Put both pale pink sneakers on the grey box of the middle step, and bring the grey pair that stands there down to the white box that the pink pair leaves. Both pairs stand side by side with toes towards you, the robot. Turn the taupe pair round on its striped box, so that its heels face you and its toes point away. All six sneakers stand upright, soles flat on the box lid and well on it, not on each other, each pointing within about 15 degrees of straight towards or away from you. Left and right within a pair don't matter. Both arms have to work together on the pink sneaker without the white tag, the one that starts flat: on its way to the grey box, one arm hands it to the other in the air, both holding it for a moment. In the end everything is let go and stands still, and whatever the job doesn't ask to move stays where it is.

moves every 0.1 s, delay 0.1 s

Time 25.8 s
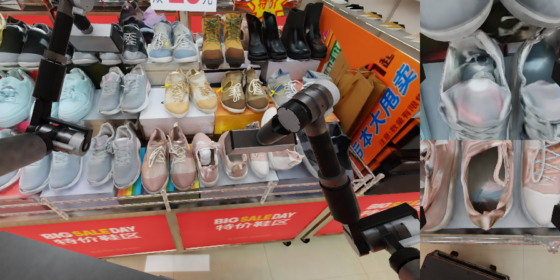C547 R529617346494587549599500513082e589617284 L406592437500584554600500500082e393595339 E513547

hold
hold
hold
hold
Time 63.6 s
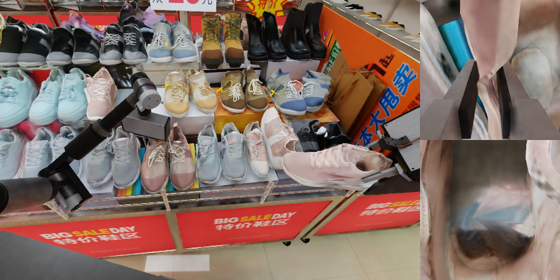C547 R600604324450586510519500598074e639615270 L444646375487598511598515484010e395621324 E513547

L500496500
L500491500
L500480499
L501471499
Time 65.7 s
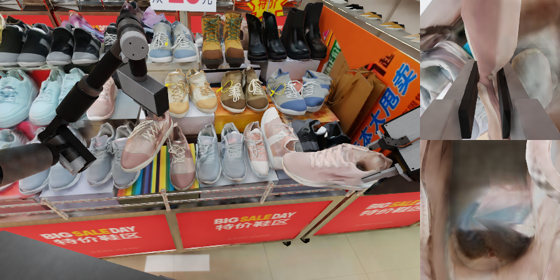C547 R600604324450586510519500598074e639615270 L454612375495599516570515430010e398598339 E513547

L520499495500542501491
L518500491500541501491
L515500488500539501491
L513499485500540500491
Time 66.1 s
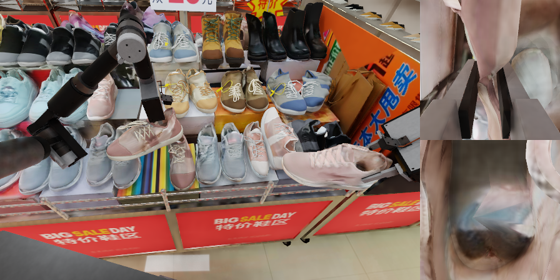C547 R600604324450586510519500598074e639615270 L462612372504599516520515403010e393594341 E513547

L513499483500542500491
L508500481500542500491
L505500479500542500491
L500500478501542500491
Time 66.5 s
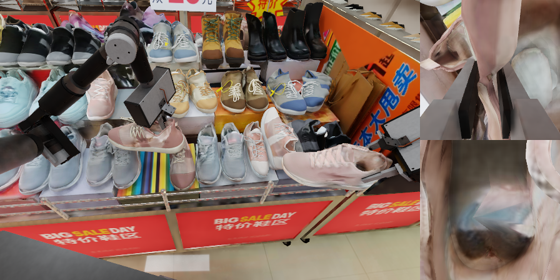C547 R600604324450586510519500598074e639615270 L467612363514599509448515416010e388592341 E513547

L496500478501542500491
L492500479500542501491e483492499
L489500480500543501491
L486501483500541500491
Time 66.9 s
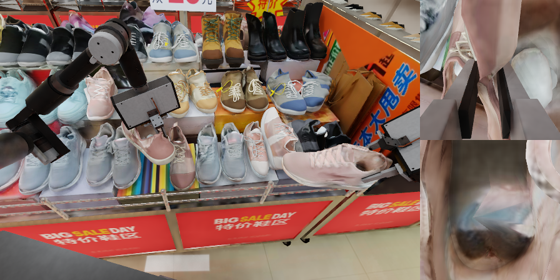C547 R600604324450586510519500598074e639615270 L465612353515599499406514468010e382590340 E513547

L484503485500539500491
L485514490500531500491
L488523494500523500491
L492533497499514500491
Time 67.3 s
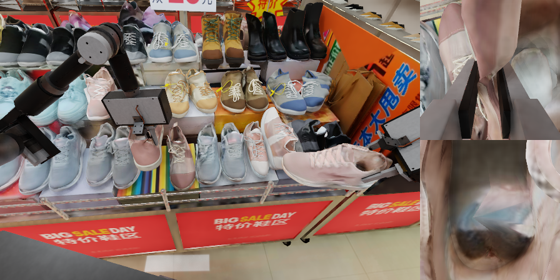C547 R600604324450586510519500598074e639615270 L459617349514599492403515517010e377592338 E513547

L496541500499506501491
L497544500
L498545500
L498539499e489513489
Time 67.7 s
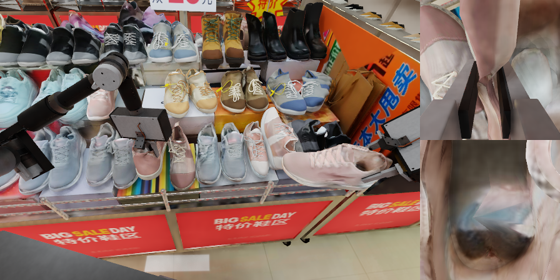C547 R600604324450586510519500598074e639615270 L458634350513599491404515522011e373599333 E513547

L499533499e490509491
L498522500
L499515498
L499509499
